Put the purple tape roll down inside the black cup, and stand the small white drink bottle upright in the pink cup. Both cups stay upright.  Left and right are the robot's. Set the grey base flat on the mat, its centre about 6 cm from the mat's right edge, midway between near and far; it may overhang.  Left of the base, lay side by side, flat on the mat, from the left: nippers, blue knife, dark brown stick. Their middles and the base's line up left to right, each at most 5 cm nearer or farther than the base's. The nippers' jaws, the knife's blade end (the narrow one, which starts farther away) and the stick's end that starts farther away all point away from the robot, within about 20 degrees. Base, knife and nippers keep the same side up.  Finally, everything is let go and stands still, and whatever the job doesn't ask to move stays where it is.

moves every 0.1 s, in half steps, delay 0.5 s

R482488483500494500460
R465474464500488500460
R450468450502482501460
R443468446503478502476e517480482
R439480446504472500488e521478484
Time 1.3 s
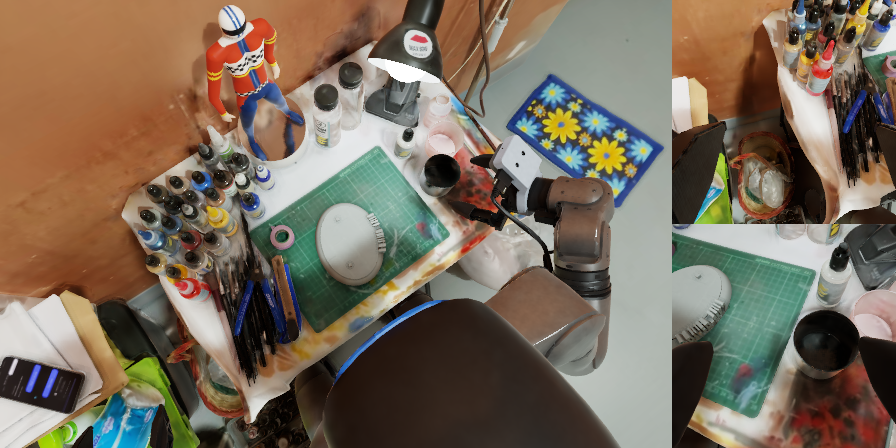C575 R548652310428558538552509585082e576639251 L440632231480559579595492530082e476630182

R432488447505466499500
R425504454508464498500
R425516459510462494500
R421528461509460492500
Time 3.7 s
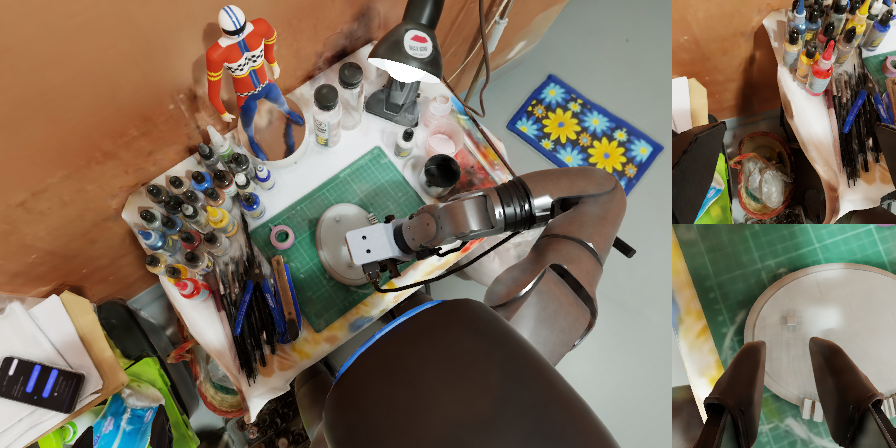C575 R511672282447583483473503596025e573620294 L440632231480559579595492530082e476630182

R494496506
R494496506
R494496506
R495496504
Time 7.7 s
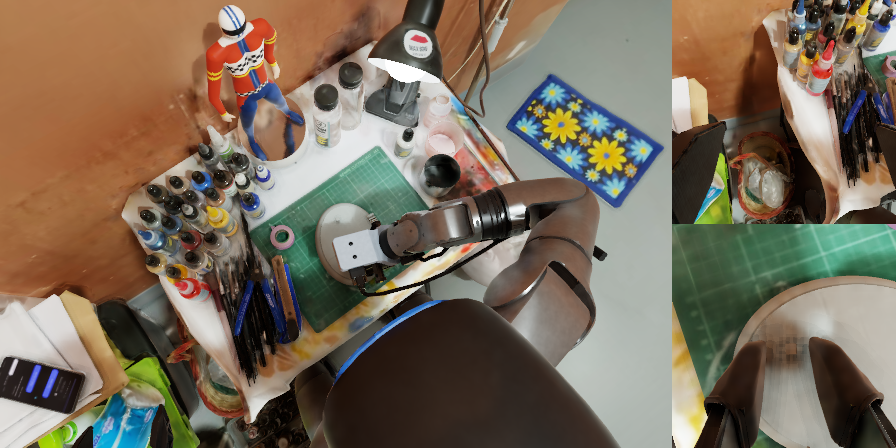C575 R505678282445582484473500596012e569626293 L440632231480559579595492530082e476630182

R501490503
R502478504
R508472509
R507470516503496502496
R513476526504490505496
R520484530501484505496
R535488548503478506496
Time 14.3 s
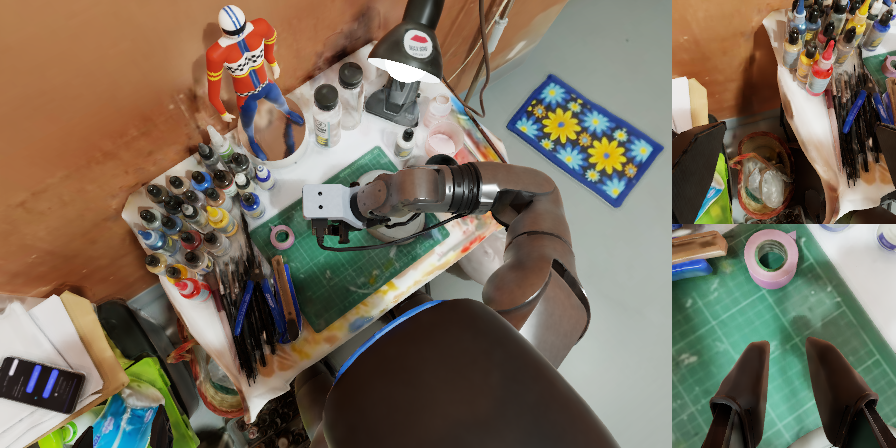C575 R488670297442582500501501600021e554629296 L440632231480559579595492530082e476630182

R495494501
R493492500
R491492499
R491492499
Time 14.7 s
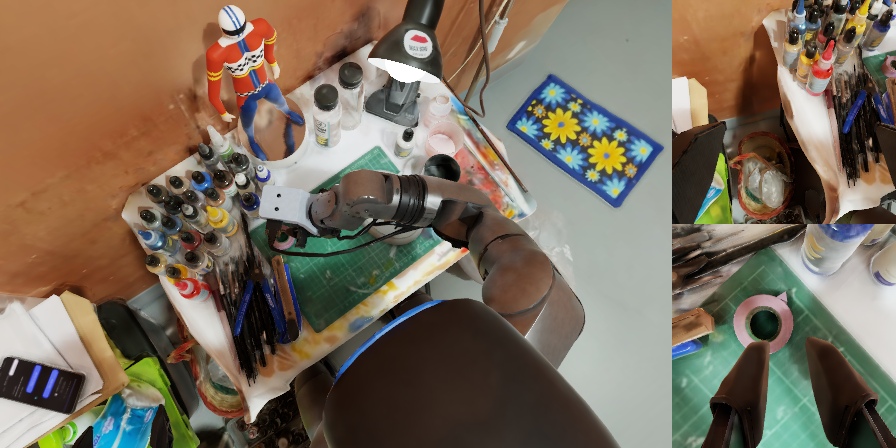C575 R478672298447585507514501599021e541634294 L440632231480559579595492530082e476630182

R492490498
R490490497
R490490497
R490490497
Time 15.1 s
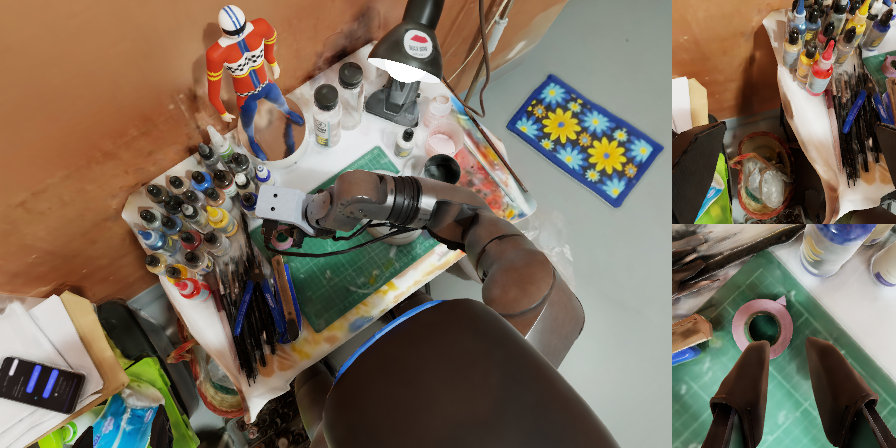C575 R478673298448585508515500599021e539634293 L440632231480559579595492530082e476630182

R490490497
R490490497
R490490497
R492494498
R497496498
R497498498
R497498498
hold
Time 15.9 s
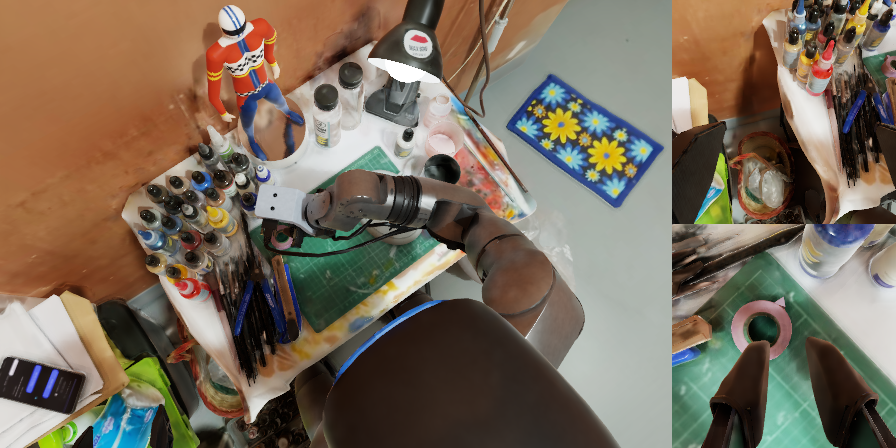C575 R478672298447585508515500599021e539634293 L440632231480559579595492530082e476630182

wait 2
R492512502498500492500
R488524505495500481500
R490538506496500479500
R500546504498502483500
R504540505501502491500
R500528504
R501516503
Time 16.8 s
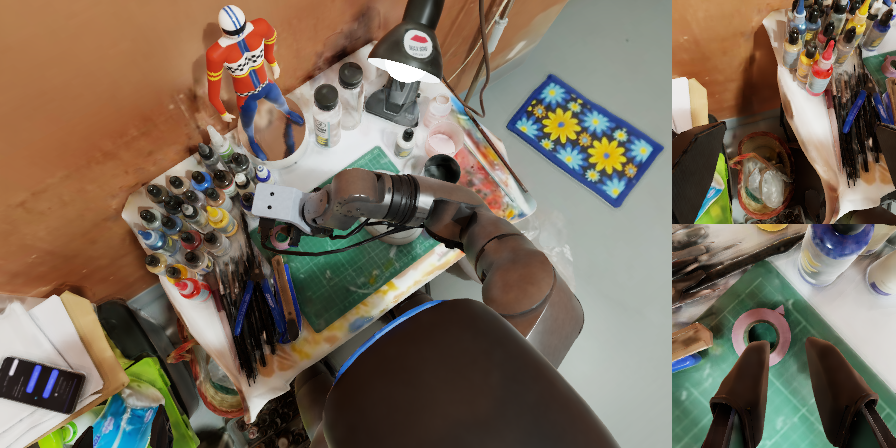C575 R476672298448585507515500599021e538634294 L440632231480559579595492530082e476630182

R501510503
hold
R502504501
hold
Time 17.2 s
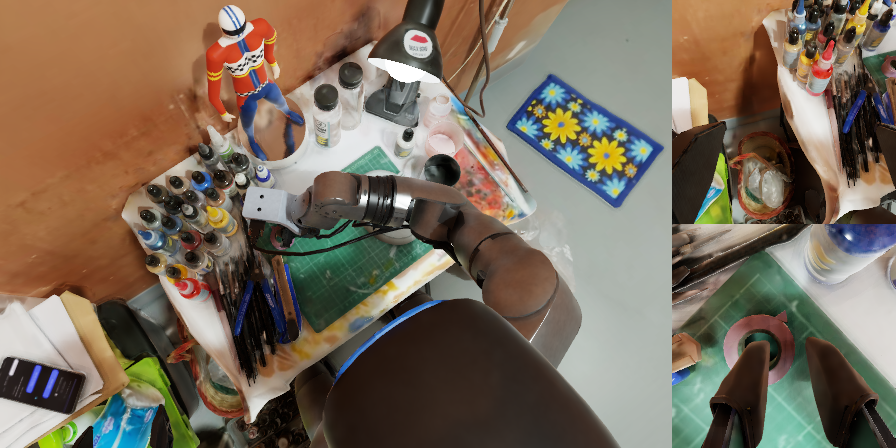C575 R475678299455589506515501599021e533632293 L440632231480559579595492530082e476630182

hold
R502502501501500498479 L500500500500500500460
R502502501501500498479 L500500500500500500460
R502502501501500498490 L500500500500500500462
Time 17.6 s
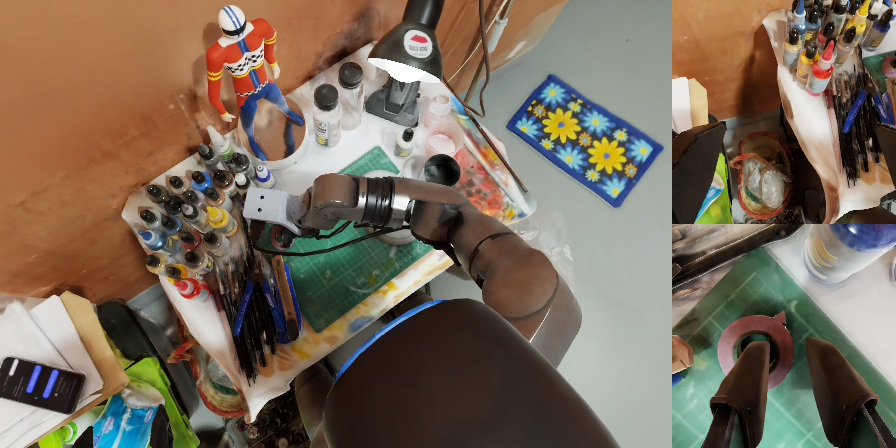C575 R475679299455589506515501599021e533632293 L440632231480559579595492530082e476630182

R503502499501500498490 L500500500500500500481
R503502499501498498490 L500500500500500500492
hold
hold
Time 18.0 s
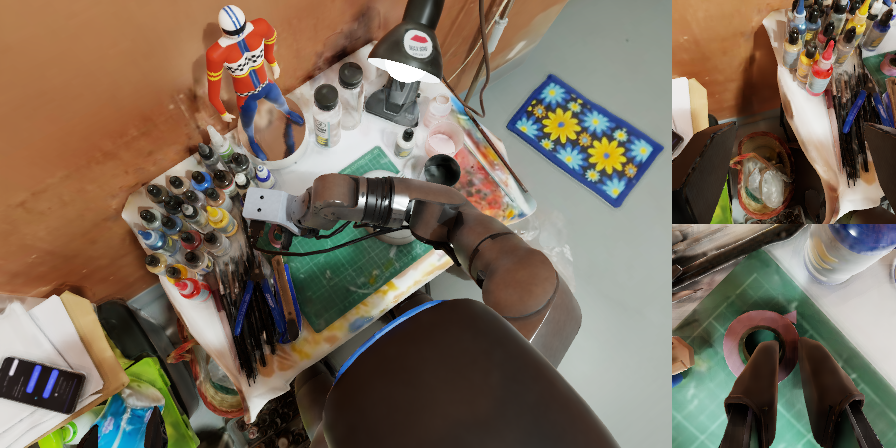C575 R475679299455589506515501599011e533632293 L440632231480559579595492530050e476630182

hold
hold
R503486502502500508490 L514512515500500504500
R503470502502500517490 L529522530498500511500
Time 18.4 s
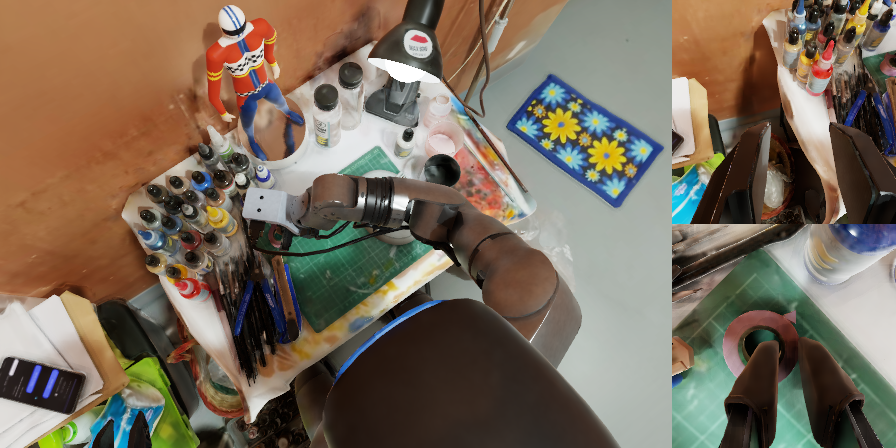C575 R475679299455589506515501599011e533632293 L440632231480559579595492530032e476630182

R503448502504498530490 L543532546497502512500
R499430502503498539490 L543534550496504514500
R504430505503498539490 L545536554497508510500
R510434506502500536490 L558534564502516504500
R524448511503504523490 L562528573509516501500
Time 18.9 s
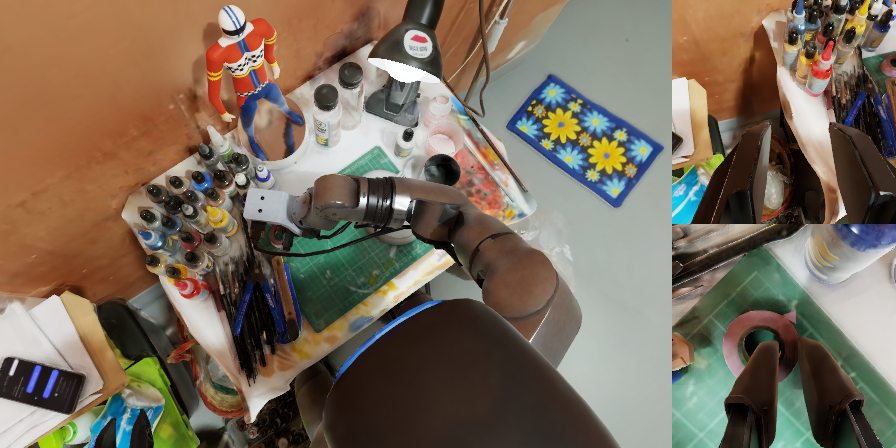C575 R475678299454588506514500599011e534633293 L441634232479558579595493530032e477631182

R531456514501506514490 L563528571508514498500
R548468521499510506490 L563524567506510494500
R563480527499514502490 L564524560503506490500
R584484535499518502490 L567522552499500486500
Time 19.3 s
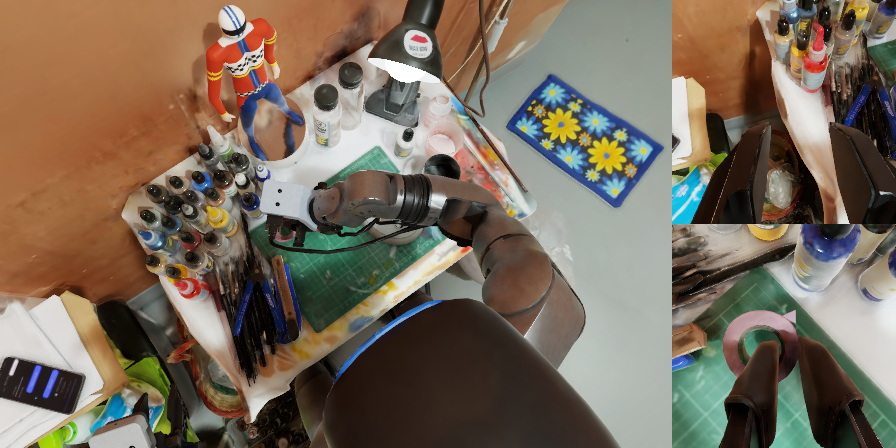C575 R479669300437578508513500599011e545634294 L448642240476560576596502529032e482628179

R601484542501520503490 L565524547497496482500
R615482548502524501490 L559528546492494474500
R616476551502524501490 L553534544487492470500
R620476556506526485490 L548554541476496465500
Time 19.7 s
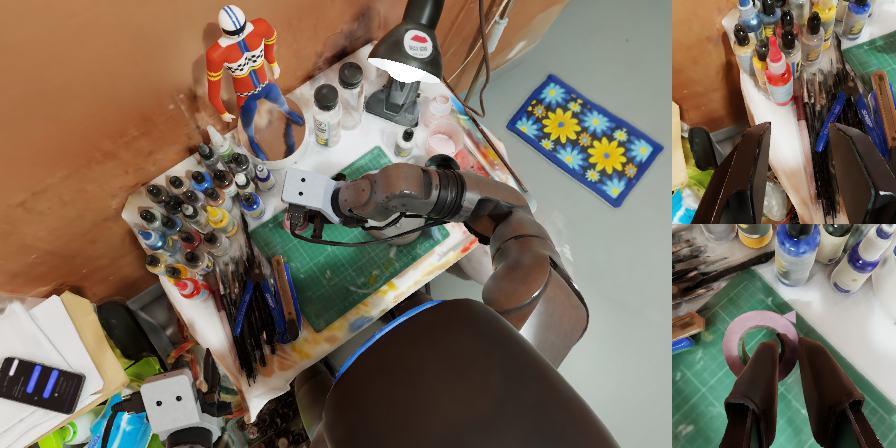C575 R487664303435575511518501598011e556632294 L456647251480560577597503523032e474618176

R623478559513528470490e547460483 L544572535468500463500
R624482558512530459490e528468491 L541580540466504467500
R634490556512534451490 L536584542466506471500
R626494550510530455490 L531580546467504481500
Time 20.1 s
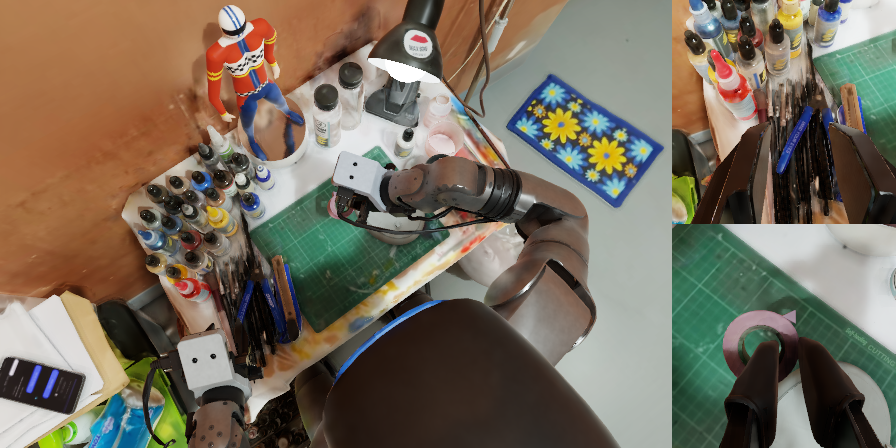C575 R508664309440578519531501595011e571627290 L465649262484562577597495524032e460615185

R614498543508528458490 L528578544470502487500
R587496534506520469490 L528570544475500495500
R566496526506516478490e511462504 L523566544478498499500
R541496517505510487490e510468503 L511542529486498504500
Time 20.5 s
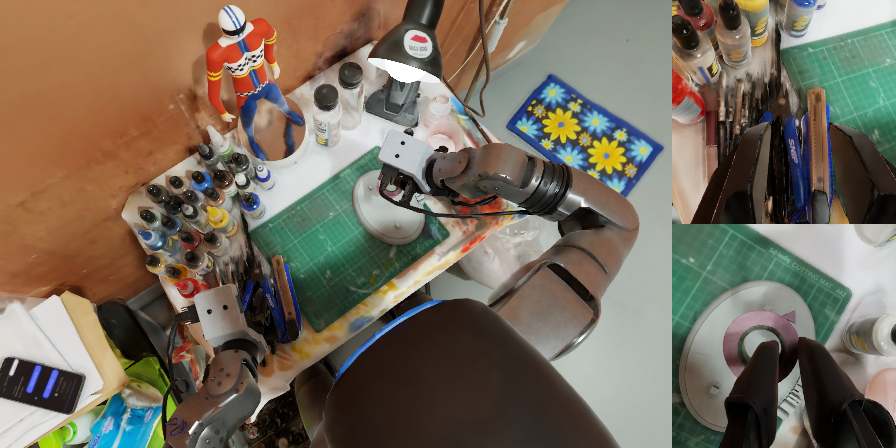C575 R528662318461586532544487589011e579621287 L471658272497573568595480525032e455626200

R519498511503506495490 L500520512493500505500
R505502503 L495502501
R509500505 L499494506
R509498505 L500492507
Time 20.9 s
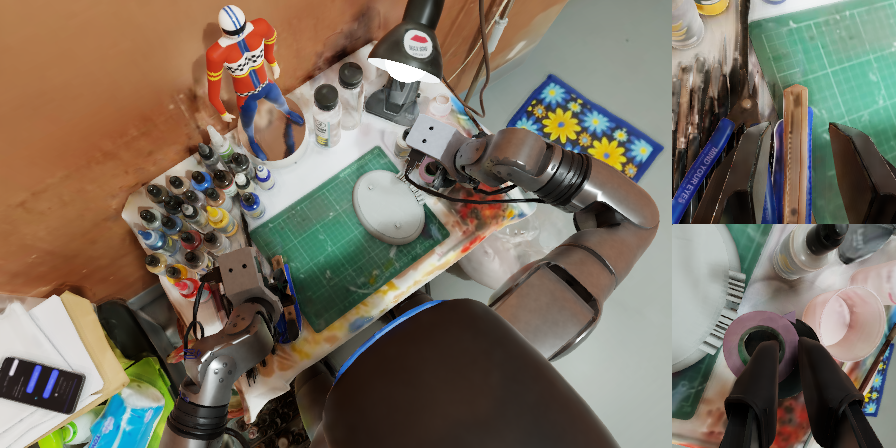C575 R543662323484591539550474583011e581616288 L476670281503583556593478528032e457634213

R509498505 L499492509
R509498505 L499492509
R509498505 L500492507
R510498506 L502492508
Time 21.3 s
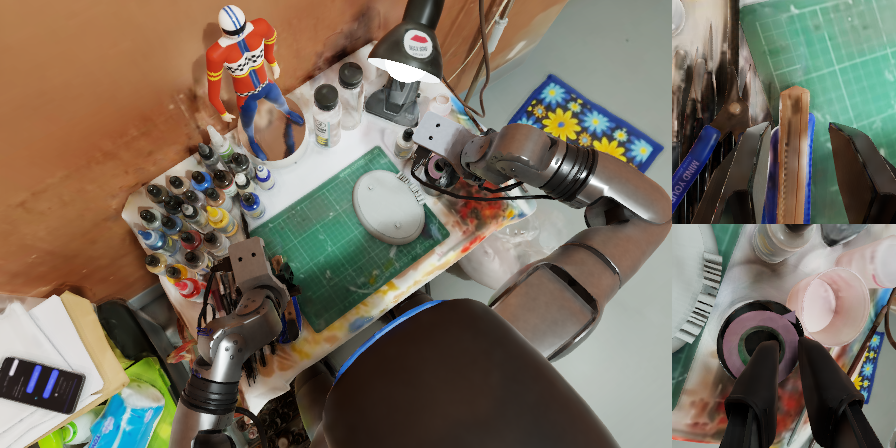C575 R544662324485591539550473582011e582613288 L476674281501585553593480530032e458636217

R511498504 L502492508
R510498503 L502492508
R509498505 L502492508
R509498505 L502492508
R509498505 L502492508
R509498505 L502492508
R509498505 L502492508
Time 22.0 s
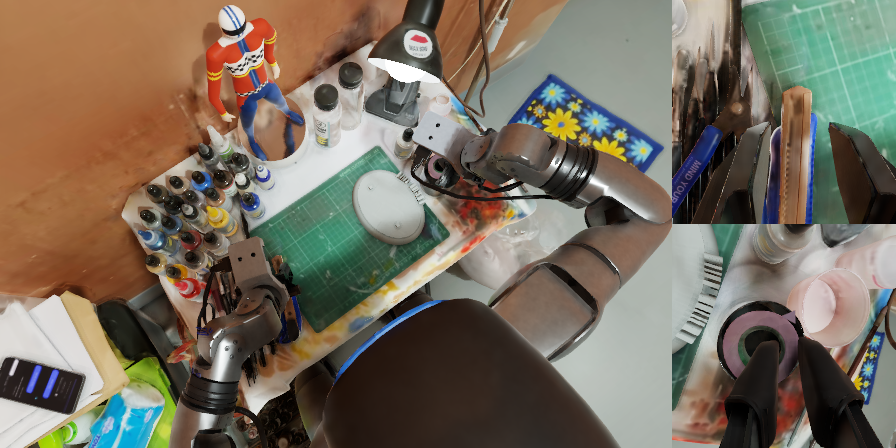C575 R544662324485591539550473582011e582613288 L476674281501585552593481530032e458636218

R509498505 L502492508
R510498503 L500492507
R510498503 L500494504
R510498503 L501496503
R509498505 L501496503
R510498503 L501496503
R510498503
R510498503
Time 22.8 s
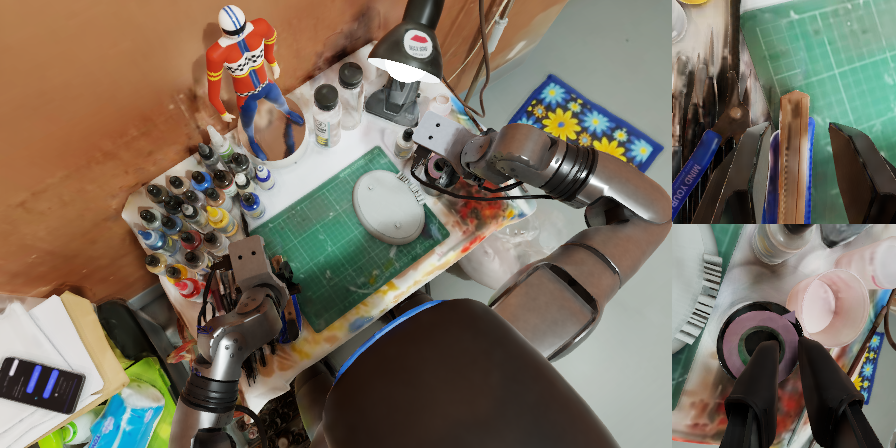C575 R544662324485591540550473582011e582613288 L476673282501585553594481529032e458636218

R509498505
R509498505
R509498505
R509498505
R507498504
R506496506
R506496506
R508510507498506492490 L500514507
R508524507492508486490 L500528516500502500500
R511544502492508486490 L497540517
R518558492493506489490 L495544513
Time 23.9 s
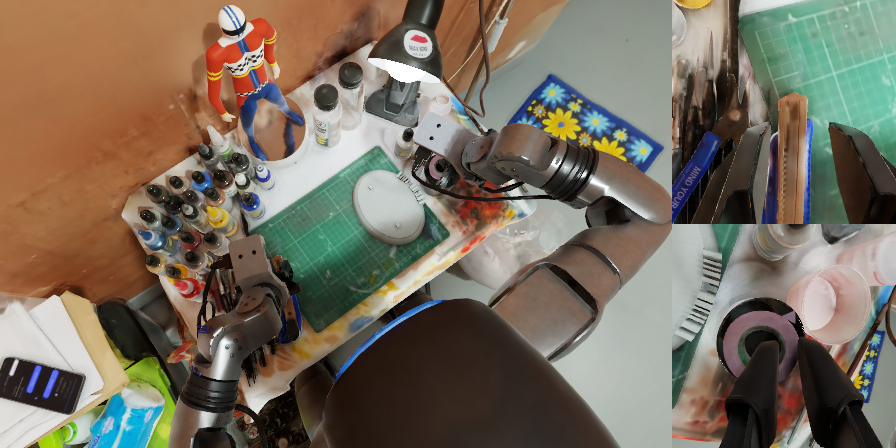C575 R544662324486591539551473582011e581614288 L476673282501584554594481529032e458636219

R516558496497504494490e499508497 L496538507
R510554503e498508499 L495532504
R508544502 L496518500
R506534506 L497512498
R504518505 L499506497
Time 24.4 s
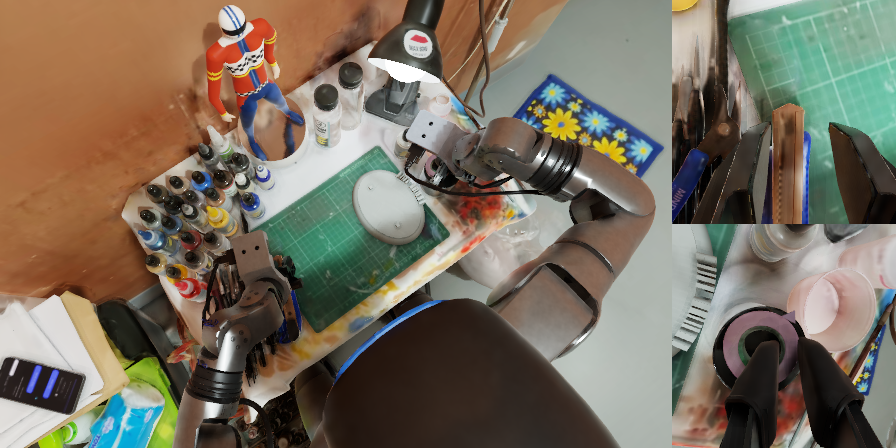C575 R544667324491593536551473581011e579616290 L477678285502584554594480527032e460637220

R504510505 L498506496
R505502503 L499506497
R505502503 L499506497
R505500503 L499506497
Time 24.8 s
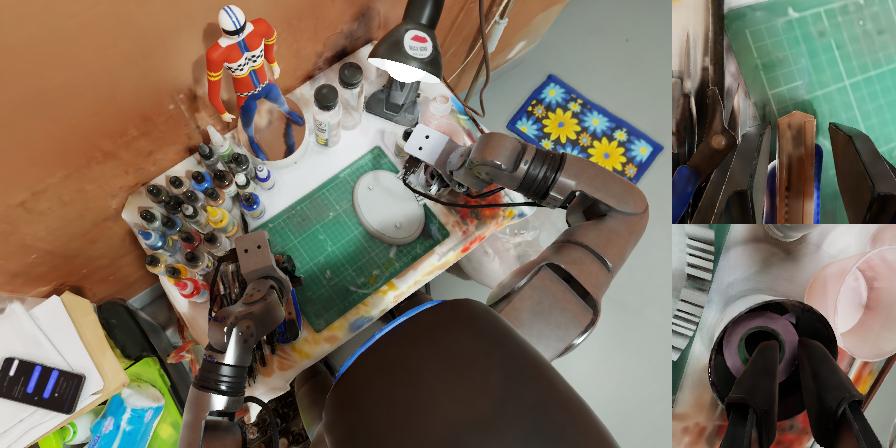C575 R545675324493593536552473581011e578618290 L476681286502584554594480527032e461638221

R505500503 L500504496
R505500503 L500504496
R505500503 L499504497
R505500503 L499504497
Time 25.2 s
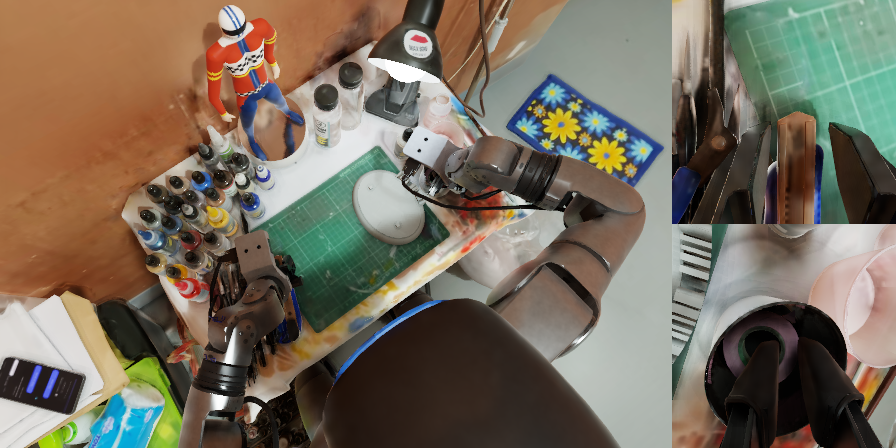C575 R545676324493593536552472581011e578619290 L476681286502584554594481528032e461638221

R505500503 L499504497
R505500503 L499504497
R505500503 L499504497
R505500503 L499502497
R503500502 L501502498
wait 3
R502500501500500500514 L501502498500502500468
R502500501500500500507 L501502498500502500468
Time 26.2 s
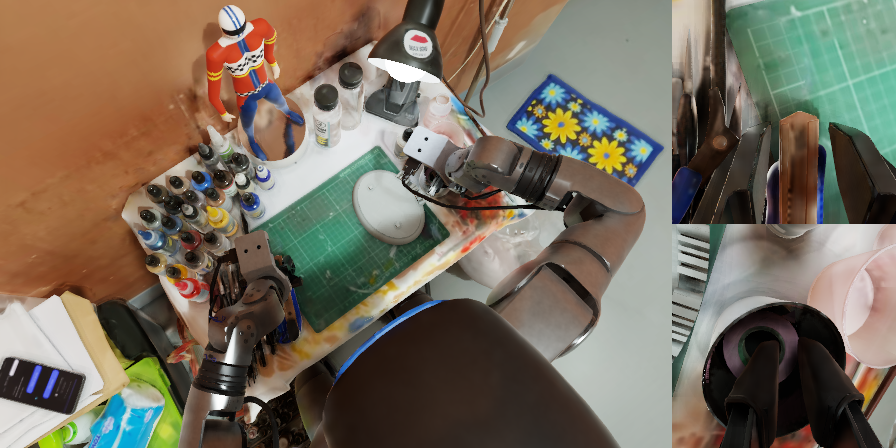C575 R545676325493593536552472581011e578619290 L476681286502584554594481528032e461638221

R503500499500500500505 L501500498500502500481
L499500497500500500481
L499500497500500500481
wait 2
R499470502 L513494501
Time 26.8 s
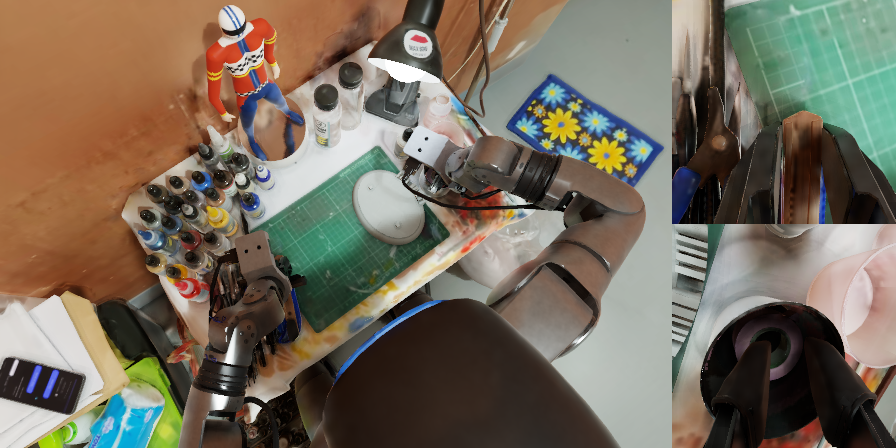C575 R545676325493593536552472581018e578619290 L476681286502584554594481527019e461638221

R499444502 L527490506
R498436499511508513500 L534478508500494500490
R495444497520516525500 L534470508499486497490
R489448503529522538500 L530466513502482497490
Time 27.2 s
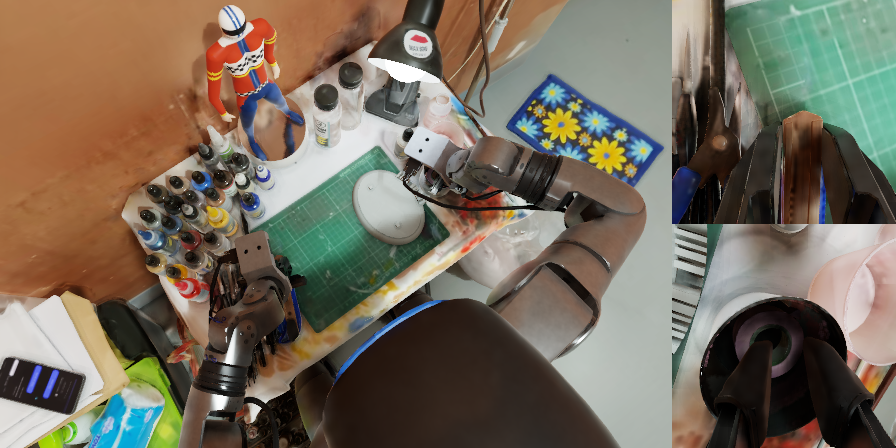C575 R545676325493593536552472581018e579618290 L476681286502584554594481527019e461638221

R479442516537524544500 L524470518502482497490
R483450525536522542500 L521478531501480498490
R487456534534522538500 L521486540501476498490
R494466547536522537500 L523492560501468498490
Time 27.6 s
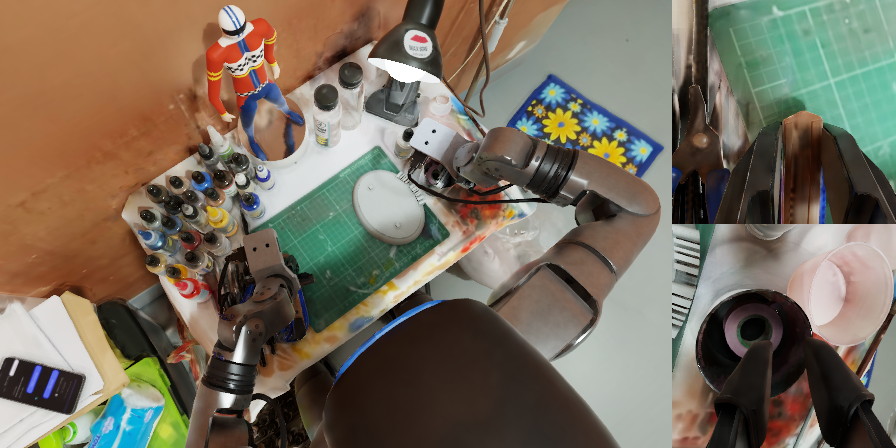C575 R547669324493592540554470579018e581615288 L480680286499584554594482529019e463639222

R500478548537526540500 L521498572500462500490
R502488552538528543500 L516504572499462502490
R507496552538528543500 L510510559498466503490
R507504548537526540500 L504516541498478503490
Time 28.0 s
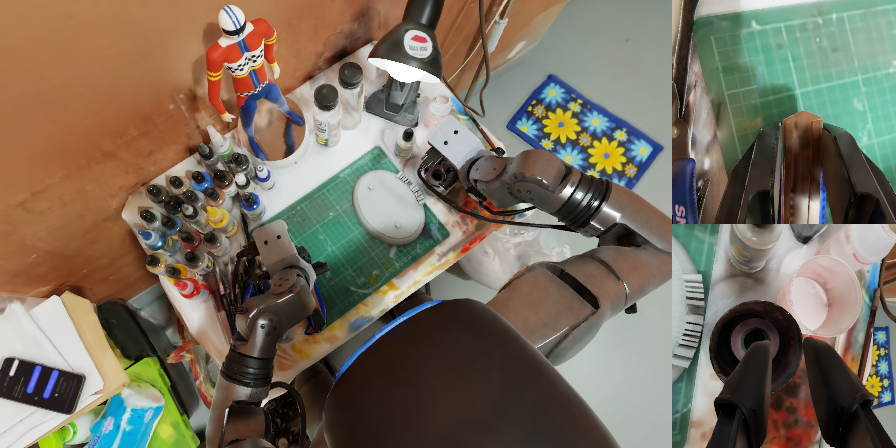C575 R545662326479578558573472563018e587618277 L485675291493584553589481541019e470642227

R505504547539526541500 L504518530500488504490
R502504540535522536500 L500522516
R502506533529520530500 L505522512
R501504522520514521500 L504510509
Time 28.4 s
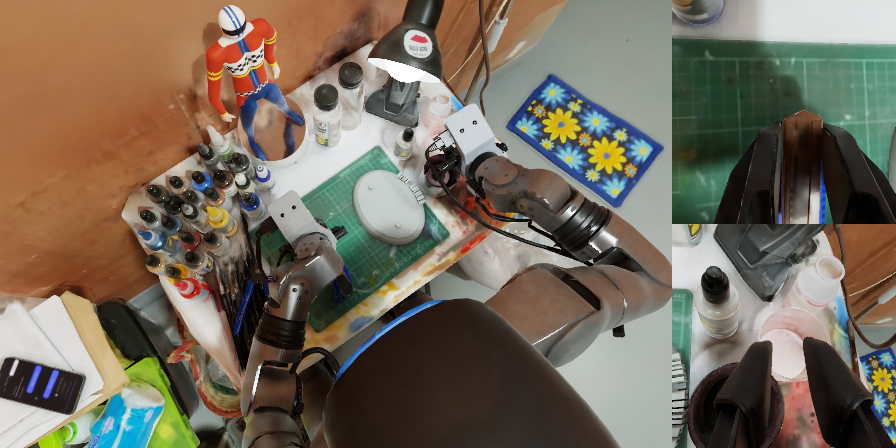C575 R546660333474560575586480546018e587625271 L489675302485585551580480557019e478643236

R499506513515510518500 L507502508
R497504505508504509500 L508494507
R494504499 L508494507
R493502496 L508492507
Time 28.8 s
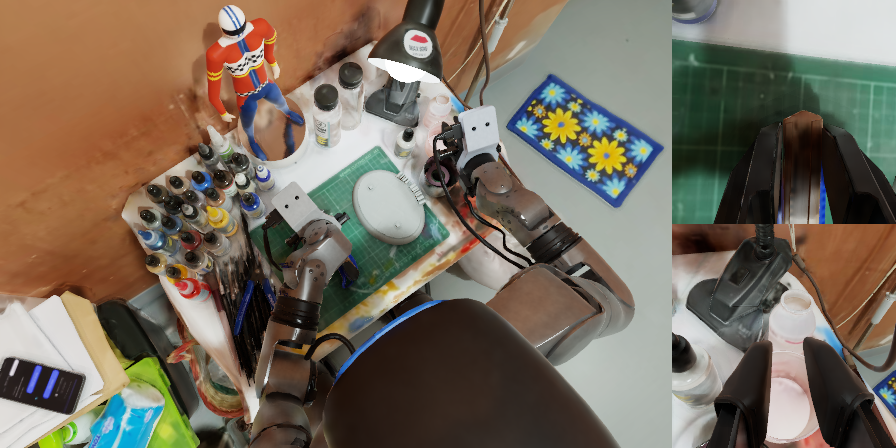C575 R547661342477534591596495526018e580635265 L489680306479585548575482564019e482641241

R491504495 L508492507
R491504495 L508492507
R491504495 L508492507
R491504495 L508492507
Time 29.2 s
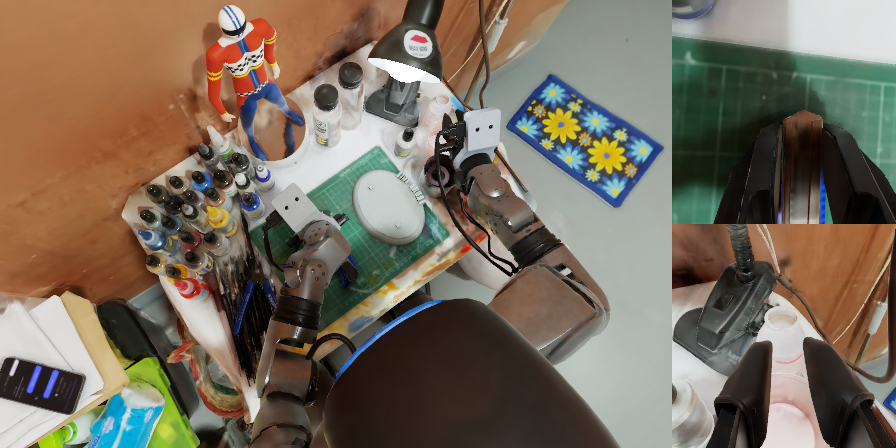C575 R548661344480526594598500521018e577638264 L489681306479585548575482564019e482641241

R491504495 L508494507
R491504495 L506494506
R493504496 L502496504
R495502497 L501498503
R497500498 L501496503
L501498503
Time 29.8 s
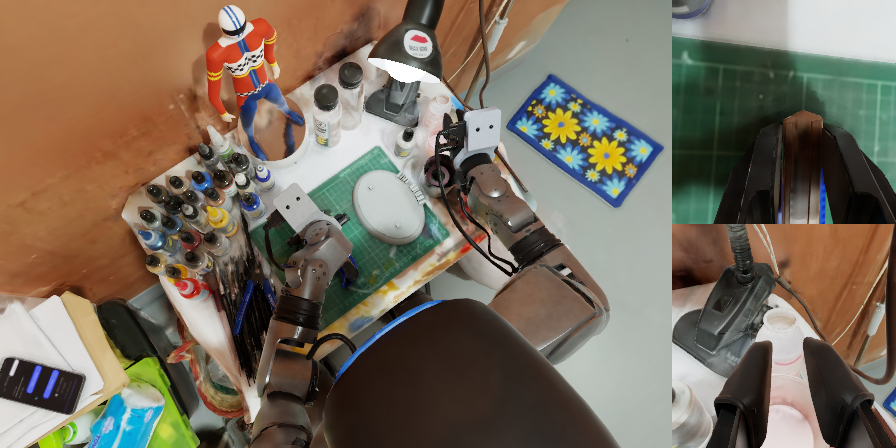C575 R548661344480526594598500521018e577638264 L489681306479585549575482563019e482641241

L501498503
L501498503
L501498503
hold
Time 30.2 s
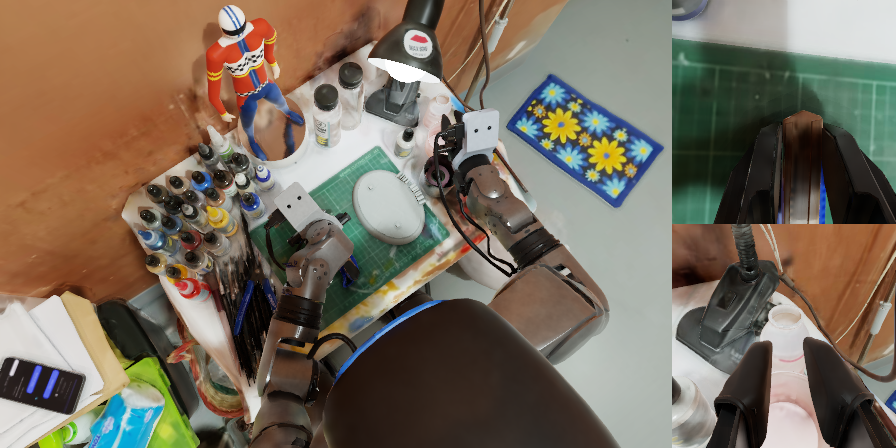C575 R547661344479526594598500522018e577638264 L489681306479585549576482563019e482641241

hold
hold
hold
hold
R500500500500500500526 L500500500500500500514
R500500500500500500526 L500500500500500500511
R500500500500500500515 L500500500500500500509
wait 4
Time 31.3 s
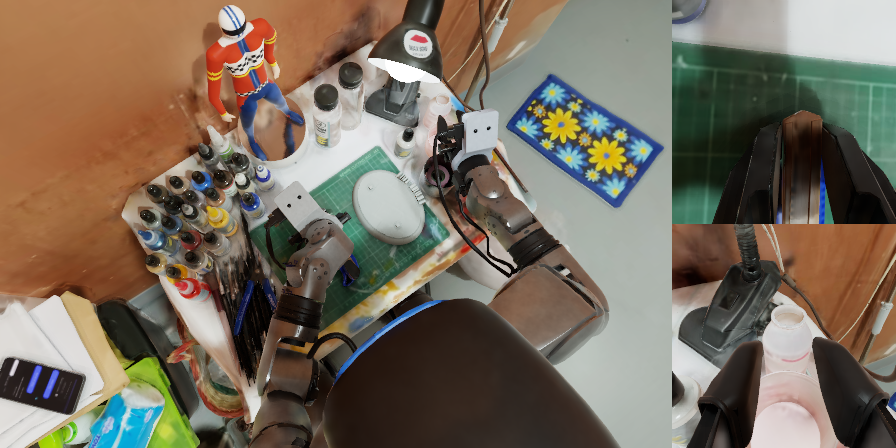C575 R547661344479526594598500522042e577638264 L490681307479584549576482563029e482641241

R502502513 L501480498502508501500
R501504526 L502460497505518503500
R500508539 L502452489505522503500
R501512547 L500458484503520502500
R502514545 L494470478503518502500
R502514540 L488482472502518501500
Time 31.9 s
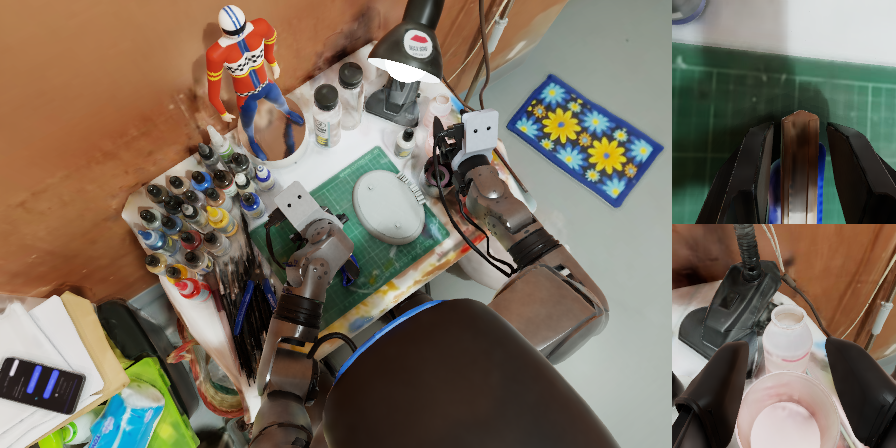C575 R547661344478526594598501522043e576639265 L489680307479584550576482562029e481641241

R502510524 L477492459503522502500
R503504511 L472498449505528503500
R502498504 L457502431509540505500
R500496504 L449502420510548506500
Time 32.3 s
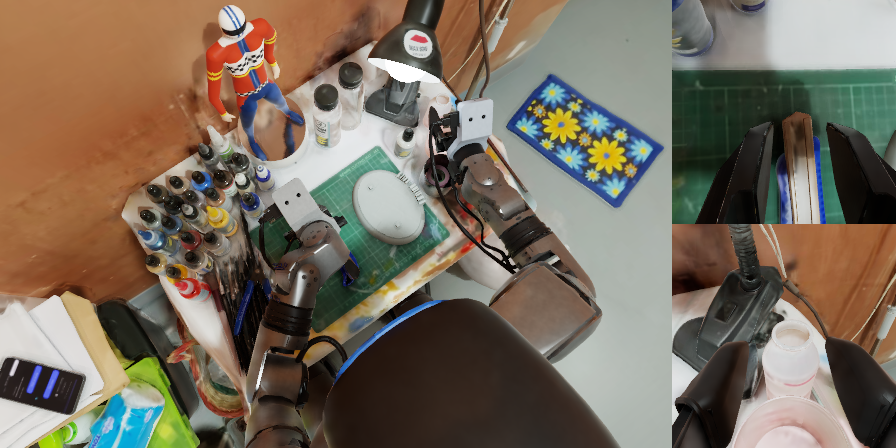C575 R545663351478526594598502522043e574639270 L489672305482581555584484552029e477642238

R500496504 L441502410513554510500
R500496504 L440500408516556509500
R502496504 L436500410516556512500
R502496504 L433496415519554511500
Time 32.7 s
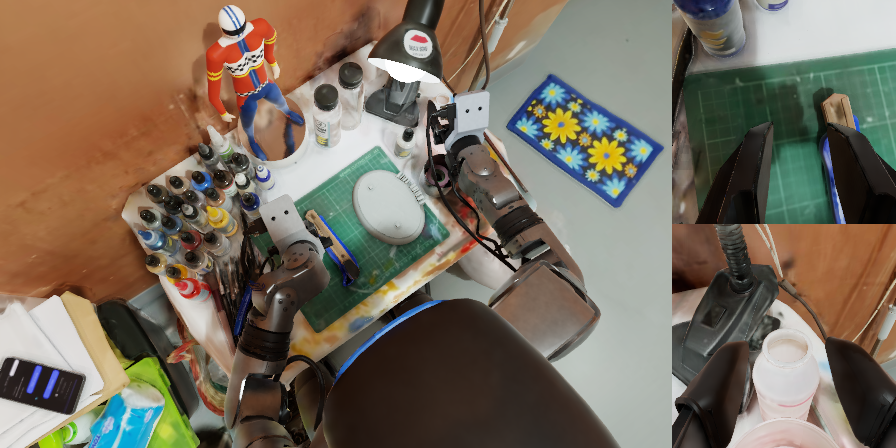C575 R546665353479527594598501522043e572640272 L483673296488579560592486537029e469641228

R501496503 L442492432517546510500
R501496503 L445494443516540509500
R501496503 L458494462511528509500
R501496503 L461496468508518509500
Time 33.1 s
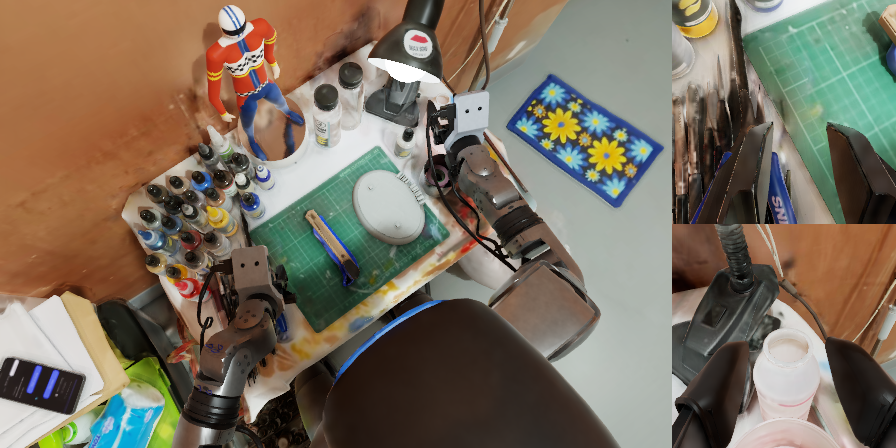C575 R546665353479527594598501522043e572640272 L471676277504577564599490506029e457633209

R501496503 L475496483506508506500
R501496503 L478498490
L484498495
L485500494
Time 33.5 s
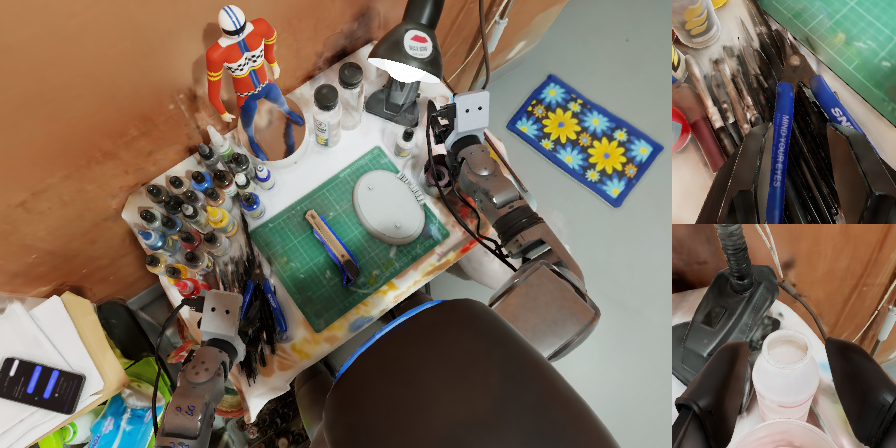C575 R546664353479526594598501522043e572640273 L463676265519572567598494479029e454623198

L485500494
L485500494
L485500494
L485500494
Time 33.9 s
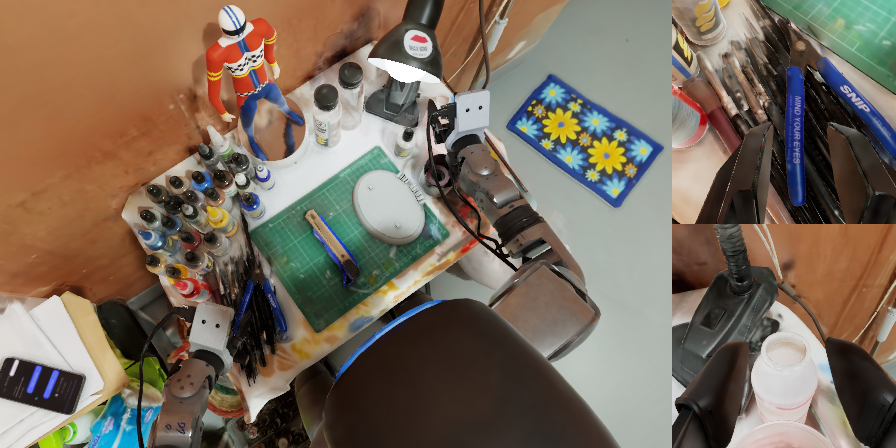C575 R546664354479526594598500522043e572640273 L462675264521570569597496474029e454621196

L489498496
L494500499
hold
hold
hold
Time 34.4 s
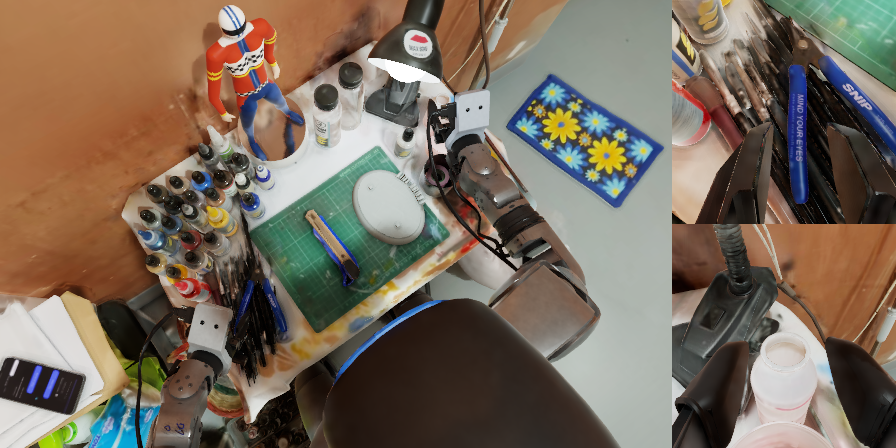C575 R546664354479526594598500522043e572640273 L461675263520570569597496475029e454621196

R500500500500500500474 L498500499500500500495
R500500500500500500474 L498500499500500500495
R500500500500500500485
R500500500500500500492
R500500500500500500492
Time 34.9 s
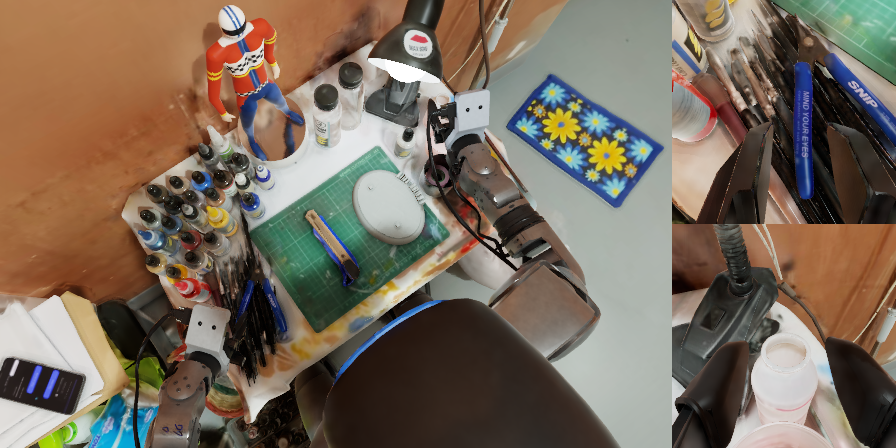C575 R546664354479526594598500522043e572640273 L460675263520570569597497476029e454621196

R500500500500500500492
R500482500 L506512510
R500462500502500501490 L510524519
R500438500512500503490 L512536523
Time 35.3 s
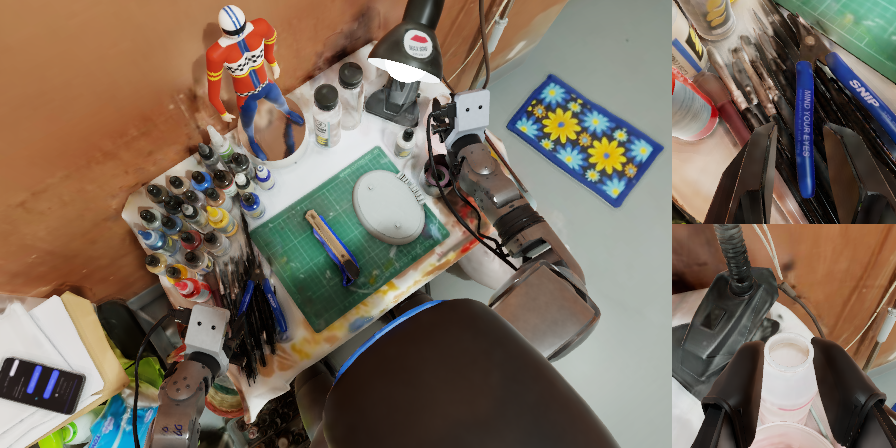C575 R546664354479526594598500522026e572640273 L460675263519570569597497476025e454621196

R502428501520500505490 L510544515
R504436498520500505490 L507538508
R505446496518502506490 L503532502
R504464489508502502490 L502516501
R506476482 L503508502
R508488466492500498490 L503504499
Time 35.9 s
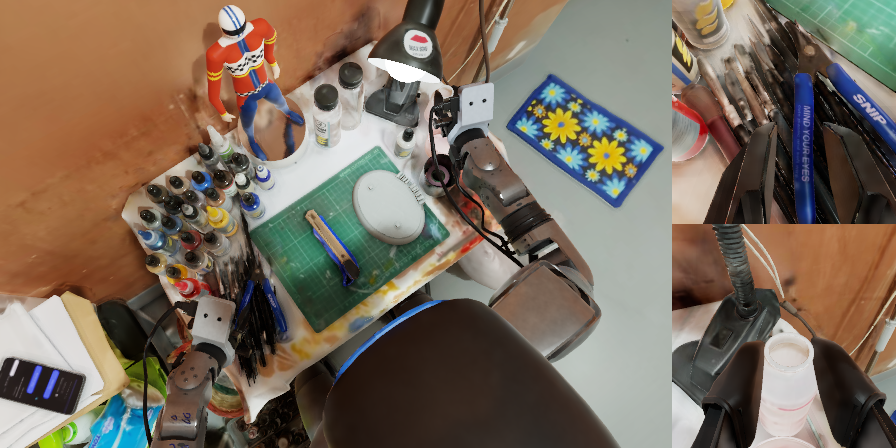C575 R545656354477521595597500523026e574638272 L462680267520569570597497476025e455626198

R512496456487500499490 L503504499
R510498450485500498490 L504504498
R509500452485502498490 L504504498
R508506463488502497490 L504504498
